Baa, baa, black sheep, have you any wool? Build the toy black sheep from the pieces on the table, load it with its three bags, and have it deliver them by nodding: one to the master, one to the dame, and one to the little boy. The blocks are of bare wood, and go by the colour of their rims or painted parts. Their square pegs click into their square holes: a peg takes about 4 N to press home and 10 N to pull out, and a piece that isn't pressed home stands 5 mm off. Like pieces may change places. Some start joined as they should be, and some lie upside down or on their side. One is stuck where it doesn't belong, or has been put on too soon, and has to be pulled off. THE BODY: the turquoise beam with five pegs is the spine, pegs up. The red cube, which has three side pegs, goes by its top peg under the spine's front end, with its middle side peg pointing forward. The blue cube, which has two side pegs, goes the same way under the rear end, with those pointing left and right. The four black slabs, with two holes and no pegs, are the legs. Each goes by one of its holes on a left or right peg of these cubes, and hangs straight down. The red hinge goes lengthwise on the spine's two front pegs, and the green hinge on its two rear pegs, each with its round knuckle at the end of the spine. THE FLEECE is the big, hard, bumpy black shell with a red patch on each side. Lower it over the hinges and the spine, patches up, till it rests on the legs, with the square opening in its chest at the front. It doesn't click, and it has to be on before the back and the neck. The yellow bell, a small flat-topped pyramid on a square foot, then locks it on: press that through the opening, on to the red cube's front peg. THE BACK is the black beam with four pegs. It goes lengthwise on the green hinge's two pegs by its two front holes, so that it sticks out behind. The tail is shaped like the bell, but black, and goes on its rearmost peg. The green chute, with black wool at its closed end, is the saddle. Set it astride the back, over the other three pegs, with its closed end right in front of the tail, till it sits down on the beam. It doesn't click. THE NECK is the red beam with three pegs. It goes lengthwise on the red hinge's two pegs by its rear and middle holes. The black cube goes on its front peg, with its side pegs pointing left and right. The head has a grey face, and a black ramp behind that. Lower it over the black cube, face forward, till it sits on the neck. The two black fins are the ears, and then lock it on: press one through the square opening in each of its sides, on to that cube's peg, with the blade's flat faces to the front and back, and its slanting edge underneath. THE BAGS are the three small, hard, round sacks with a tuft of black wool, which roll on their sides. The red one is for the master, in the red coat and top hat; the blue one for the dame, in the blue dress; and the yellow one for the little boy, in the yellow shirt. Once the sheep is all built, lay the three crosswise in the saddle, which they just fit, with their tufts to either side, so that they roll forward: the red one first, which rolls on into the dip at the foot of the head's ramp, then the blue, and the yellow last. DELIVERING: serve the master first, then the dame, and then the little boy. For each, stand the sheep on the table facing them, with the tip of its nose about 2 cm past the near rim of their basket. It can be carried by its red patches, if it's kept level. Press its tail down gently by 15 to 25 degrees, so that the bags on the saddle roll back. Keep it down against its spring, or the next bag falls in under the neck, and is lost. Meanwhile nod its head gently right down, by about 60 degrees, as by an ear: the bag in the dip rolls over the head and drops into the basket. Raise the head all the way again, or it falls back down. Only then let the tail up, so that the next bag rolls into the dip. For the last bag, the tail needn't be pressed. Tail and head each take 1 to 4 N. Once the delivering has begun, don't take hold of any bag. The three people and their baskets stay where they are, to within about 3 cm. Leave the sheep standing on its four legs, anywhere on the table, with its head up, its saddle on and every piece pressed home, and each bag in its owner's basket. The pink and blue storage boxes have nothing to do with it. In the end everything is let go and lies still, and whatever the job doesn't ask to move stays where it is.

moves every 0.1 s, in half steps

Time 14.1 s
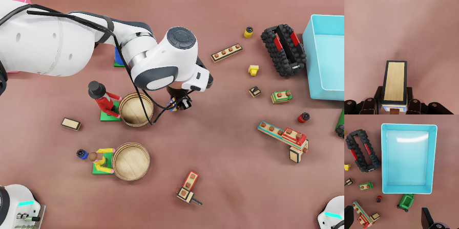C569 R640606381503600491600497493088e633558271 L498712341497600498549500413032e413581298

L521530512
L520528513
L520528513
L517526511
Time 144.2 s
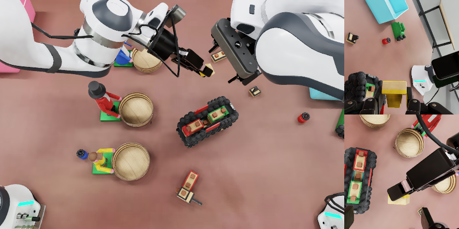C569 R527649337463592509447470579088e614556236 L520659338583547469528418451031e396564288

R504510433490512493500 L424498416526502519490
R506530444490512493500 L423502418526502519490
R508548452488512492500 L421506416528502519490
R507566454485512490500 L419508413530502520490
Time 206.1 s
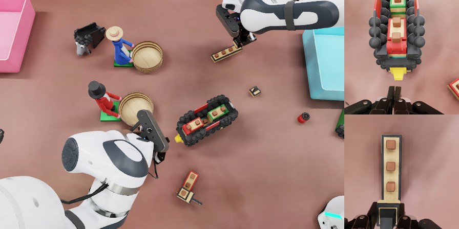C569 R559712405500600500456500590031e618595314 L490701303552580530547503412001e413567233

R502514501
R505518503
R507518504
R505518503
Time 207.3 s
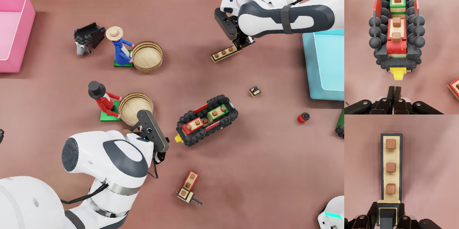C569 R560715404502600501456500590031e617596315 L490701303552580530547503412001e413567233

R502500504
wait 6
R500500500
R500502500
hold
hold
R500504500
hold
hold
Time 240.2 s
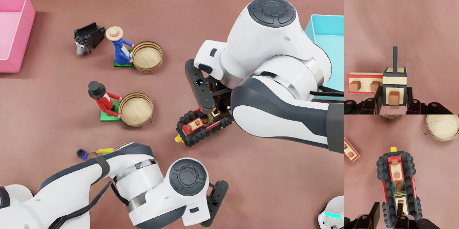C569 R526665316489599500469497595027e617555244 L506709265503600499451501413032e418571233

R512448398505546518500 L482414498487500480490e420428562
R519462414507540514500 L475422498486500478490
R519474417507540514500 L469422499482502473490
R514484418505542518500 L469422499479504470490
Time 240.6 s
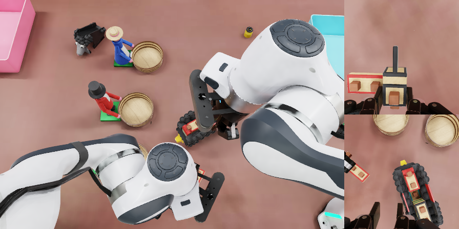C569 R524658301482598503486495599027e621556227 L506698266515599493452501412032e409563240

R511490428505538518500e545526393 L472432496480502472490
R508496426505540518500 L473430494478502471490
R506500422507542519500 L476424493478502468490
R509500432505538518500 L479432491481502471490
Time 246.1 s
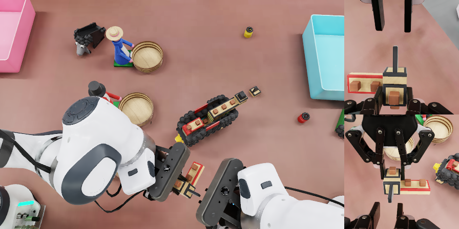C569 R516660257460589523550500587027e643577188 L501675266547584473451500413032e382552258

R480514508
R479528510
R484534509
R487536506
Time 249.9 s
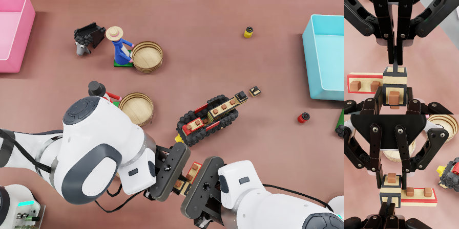C569 R510668260462589523549498587006e632571193 L501675266547584473451500413032e382552258

R511494483502502497495 L476526515
R511494483504502498495 L471530519501498506490
R511494483507504500495 L467534521503498507490
R511496483505502503495 L463538523502498508490
R513496484506500506495 L458542527502498508490
R513496484506500506495 L458542527502498508490
R513496484502496504495 L453546527502498508490
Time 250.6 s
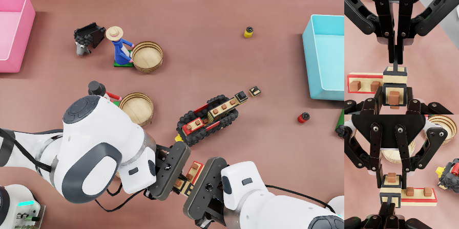C569 R511668260460588525550498587006e633571193 L500676267547584473451499413032e383552258

R511496483499492502495 L451550527503498509490
R509494487497492501495 L460540524503500507490
R508494491499498497495 L478520512
R507498493500504493495 L488510504
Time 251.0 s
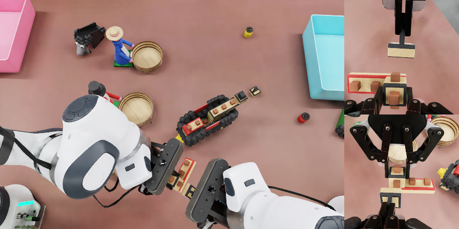C569 R511668259459588523547499588006e635571194 L496681270544586475454498411032e384552258

R507502490500504493495 L489506502
R504498493502504494495 L489506502
R502496497503504495495 L489506502
R502494497503504495495 L490504501
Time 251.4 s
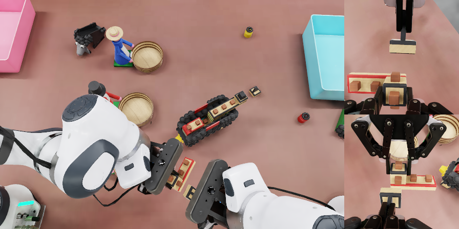C569 R512668258460589522547499588006e635571193 L495681271544586475452499412032e384552258

R502494497503506495495 L494502498
R503494499505506496495 L498500496
R502494504504504498495 L499498494
R503496507 L502496494
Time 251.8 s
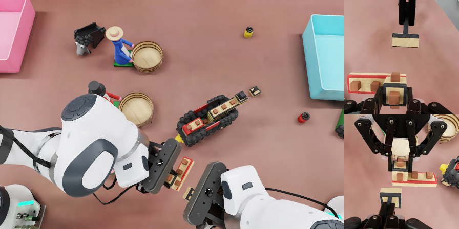C569 R512668257462589523548498587006e635572192 L495682271543587475451499413032e384552258

R503498507 L502496494
R502500504 L502496494
L501496498
L500496500
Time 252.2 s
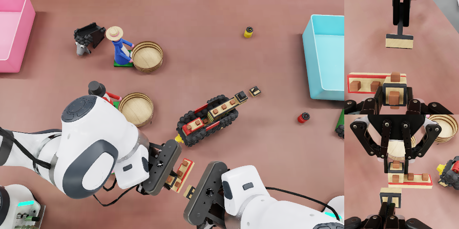C569 R512667258462589524549497587006e635573191 L495682270543586474451499413032e384552258

L502496501
L502496501
L500496500
L500496500
L501496498
L501496498
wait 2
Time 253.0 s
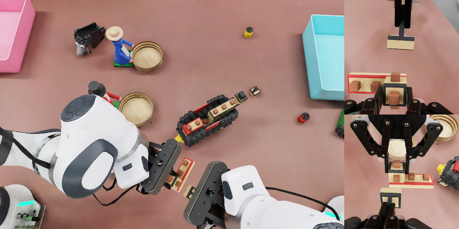C569 R512667258462589524549497587006e635573191 L495681270544586475452499412032e383552259

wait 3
R516502508498500499495 L502510497503500507490
R529502517498500496495 L505516496505500511490
R554500531496500492495 L511530491509500518490
R572498540493498488495 L518544491512498525490
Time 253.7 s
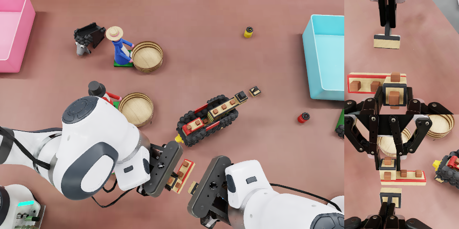C569 R516668261465591523551498586006e636573192 L495681269542587475451499413032e384552258

R579494543493496488495 L523554491515498529490
R583492548493496488495 L529564493517498533490
R587492550495494489495 L532572495518498534490
R588490551496494488495 L534576496519498537490
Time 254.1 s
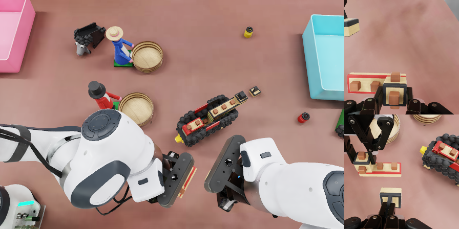C569 R527669269471594518551499586006e639571194 L497686266532593480451499413032e390554254

R568490538500494493495 L529566500516498530490
R568488538500496493495 L528568502518498531490
R572488540499494490495 L524570504518498534490
R582488547498494489495 L523574501519498537490
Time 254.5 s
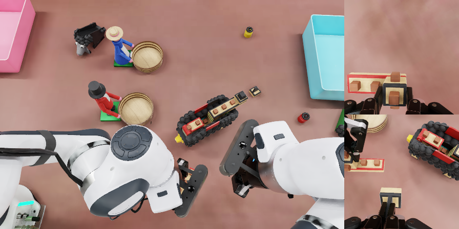C569 R537669275476596515550499586006e640571194 L501692264522597486450498413032e400557247

R566488539498494492495 L520562506518496531490
R569488541498496492495 L517570511520496532490
R572490540498496492495 L509574516520496535490
R574490540498496492495 L505576518522498536490
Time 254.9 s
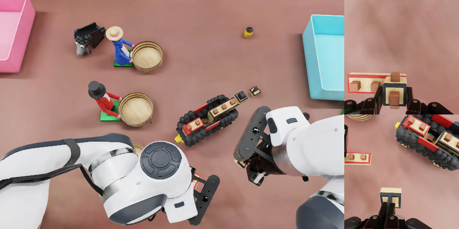C569 R547669281481598511550500587006e641571194 L503699262511599491450497413032e408562241

R560488533501496496495 L505566522521498530490
R554488526501496496495e502528468 L503564524518496524490e563548470
R548488522502494497495e500528467 L499560523514496519490e554542480
R540488519502494497495 L494552520511496517490
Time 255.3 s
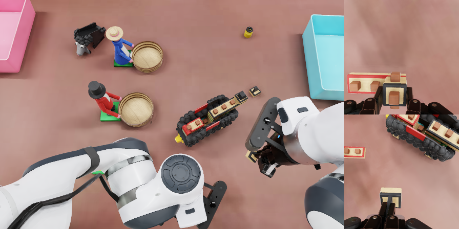C569 R554669284484598509550500587006e641572193 L504704262504600496450499413032e414566237

R529488514504496498495 L492548519507496514490
R518488509 L491544521507496514490
R513490506504496501495 L494544520507496512490
R509490504504494501495 L492544519507496512490
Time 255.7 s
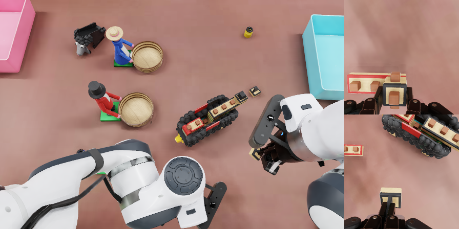C569 R556669285485598509550500586006e640573191 L504707263502600497450499413032e415568237

R509490504504494501495 L493544517505496511490
R509490504504494501495 L495546518505496511490
R509490504e498522474 L498544518506496509490
R508492503e494520477 L498544518506496509490
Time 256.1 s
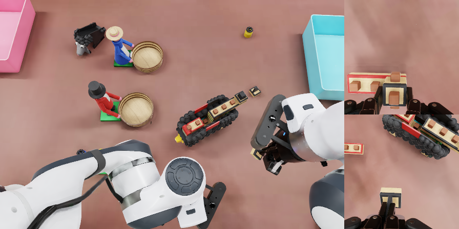C569 R557668286485598510548499588006e641575190 L504708263501600497450498413032e416568236

R503496502 L499544516506496509490
L499544516504496508490
R494504498 L499542516504494508490
R492506494 L499542516504494508490
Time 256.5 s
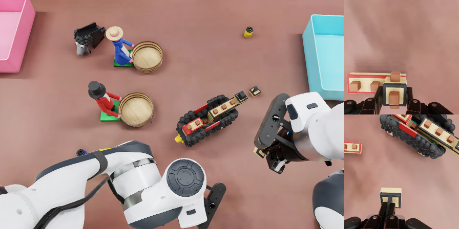C569 R558667286486598511548497588006e641577188 L503710263501600498450498413032e417569236

R491504496 L499540516504494508490
R492504497 L500538514503494507490
R494502498e488502497 L500538514503494507490
R496502499e491502496 L500536514503494507490
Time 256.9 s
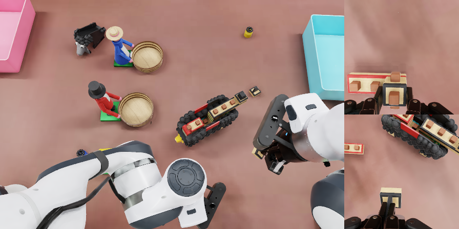C569 R557668286485598511548498588006e640577188 L503710263500600498450498413032e418570236

L498536513503494507490
L499536512504496505490
R497496498 L499532512504496505490
R497496498 L500524507504496505490
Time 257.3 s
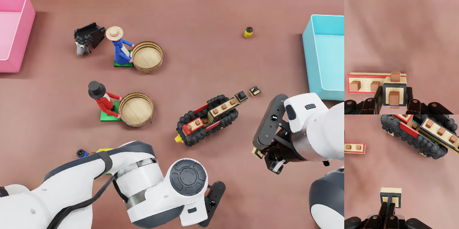C569 R557668286485598511548498588006e639577187 L503714264499600499451498413032e420571236

R497496498 L502514504
R497496498 L502504501
R497496498 L499504502
R497496498 L496504502
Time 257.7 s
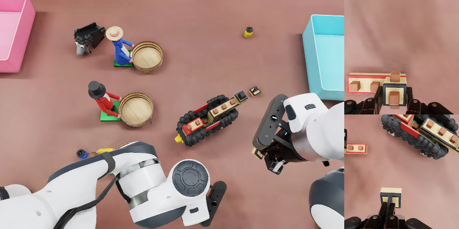C569 R557668286485598510548498588006e639577187 L504714265499600499452499412032e421572236

L496504502
L496504502
L496504502
L496504502
L496504502
L500502500
L501498498500500500490
L501498498500500500514
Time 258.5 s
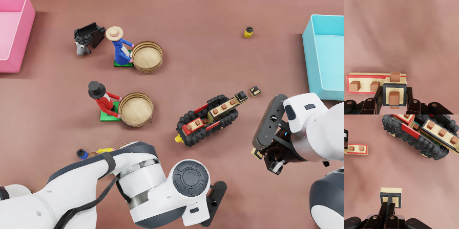C569 R557667286484598510548498588006e639577187 L504714265499600499452499412032e421572236

L501498498500500500514
L500498500500500500514
L498498499500500500508
hold
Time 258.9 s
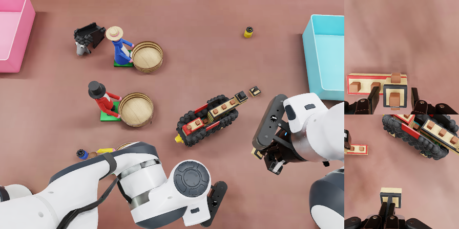C569 R557667286484598510548498588006e639577187 L504715265498600500452499412045e421573235

L497496498
L497494498
L497494498
L497494498
L497494498
L497494498
L497494498
L497494498
L498484499
L498476499
L497458498
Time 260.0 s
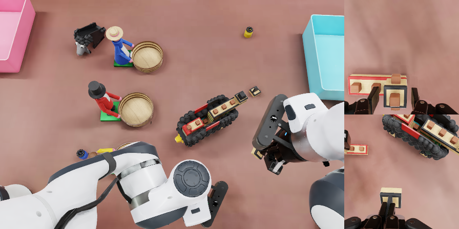C569 R557667286484598510548498588006e639577187 L505713264500600499452499412046e420572236

L494448501499498502500
L489446502
Re489508491 L484458502502484501500
Re489508491 L482472502504470501500
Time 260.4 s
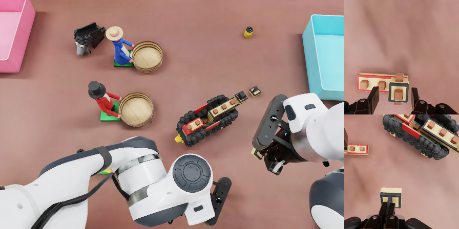C569 R557668285484598510548499588006e639577187 L507707264502600498458499409046e417569237

L479484503506460499506
R502498504 L481492504507454497506
R501498503 L487496506507452493506
L492498509507450493500
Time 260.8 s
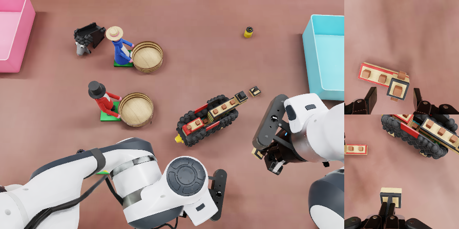C569 R557667286485598511549498587006e638578186 L506705264504600500481501402052e415568236

L493500507506450492500
L496500507504450491500e489494491
Re488506492 L497500508505450489500e491496489
Re487508491 L499500509505448489500
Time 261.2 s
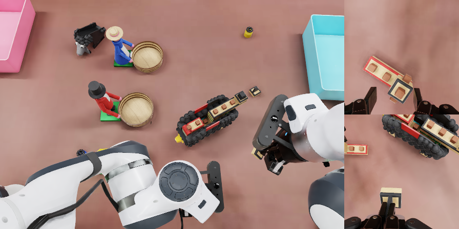C569 R557668286484598510548499588006e638579185 L506706265508600504508503400052e414568234

L497500508505448489500
L498500506505448489500
R497496501 L500502507505450489500
R496498499 L502504508507450490500
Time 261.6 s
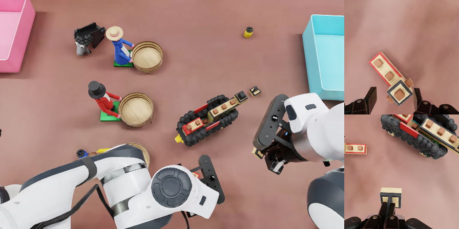C569 R557668286485598511548498588006e637580184 L506705265512599507535503406052e413568232

R497498498 L502506511507448490500
L504510515508448491500
L505512518511448491500
Re490506493 L508512520511448491500
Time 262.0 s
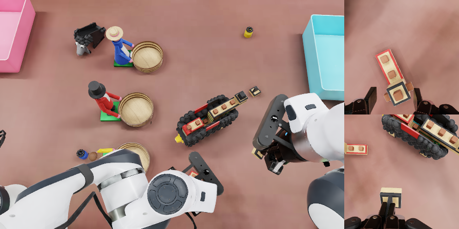C569 R557667286484598511548498588006e637580184 L506705265513598511559501420052e413569228

Re488508492 L508510520511448491500e510530449
L511510519511450491500e510530449
L511508519511452491500
L513504520511454491500
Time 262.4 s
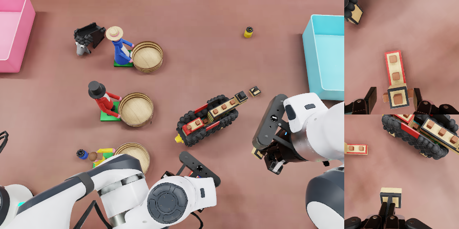C569 R557667286485598510548498588006e635581184 L506707266513598517579500438052e413571223

L515502517511462491500
L516502515512472493500
L516500513511484495500
Re493504496 L516500513509492497500
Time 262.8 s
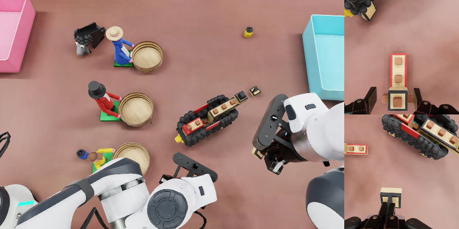C569 R557667286484598510548498588006e635581183 L506707267513597520587499451052e413573220

Re493504496 L514498512508496498500
L514498512507498500500
L515498510506500499500
L512500508
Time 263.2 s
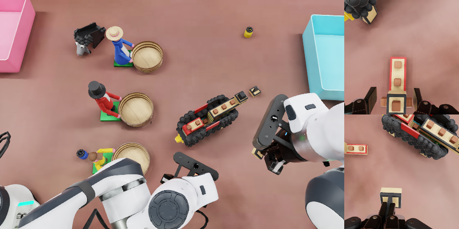C569 R557667286485598511548498588006e635582183 L507707268514597522588498452052e414574218

L505502503
hold
hold
hold
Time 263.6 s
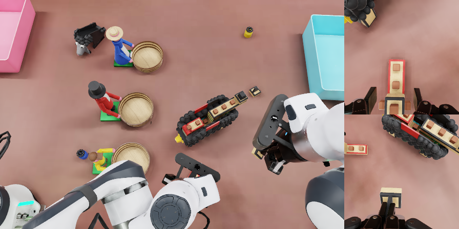C569 R557667286485598511548498588006e635582183 L508707268514596524588499452052e414576216

hold
hold
hold
hold
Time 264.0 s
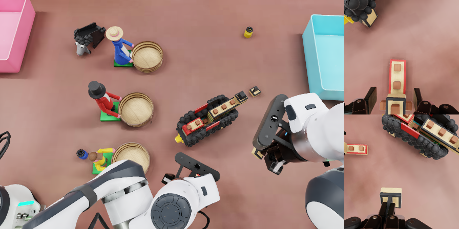C569 R557667286485598511548498588006e635582183 L508707269513596524588500452052e414576216

L499498497
L499498497
hold
hold
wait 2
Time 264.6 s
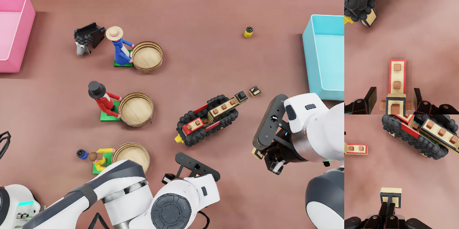C569 R557667286485598511548498588006e635582183 L508707268514596524587500451052e414576216

hold
hold
hold
hold
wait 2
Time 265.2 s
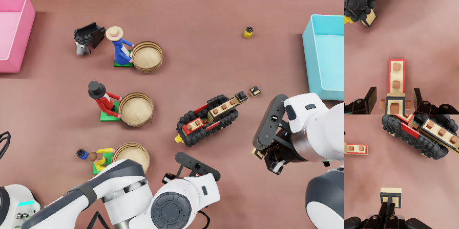C569 R557667286485598511548498588006e635582183 L508707268514596523587499451052e414575217

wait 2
L499502497
L502526504
L506548513498498503500
L509564518
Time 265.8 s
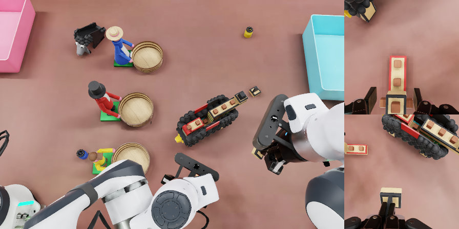C569 R557667286485598511548498588006e635582183 L507710267512597520588499452052e416576218

L517570528
L523560530
L523552527508500498500
L521540523509500497500
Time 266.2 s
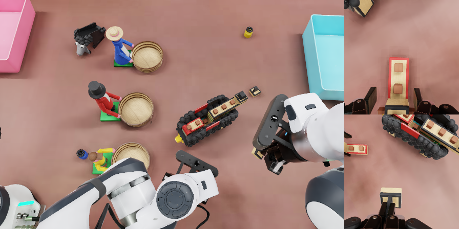C569 R557667286485598511548498588006e635582183 L507716269511598518588499452052e420578221

L519532518509500497500
L515524517509500497500
L515520517508500498500
L512518518508500498500
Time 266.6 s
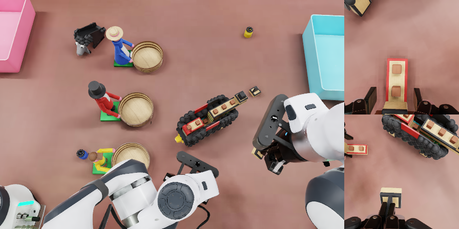C569 R557667286485598511548498588006e635582183 L508718269511598518588499452052e422580220

L512518518508500498500
L512518518508500498493
L512518518508500498493
L512516515508500498493
L508514513506500499500
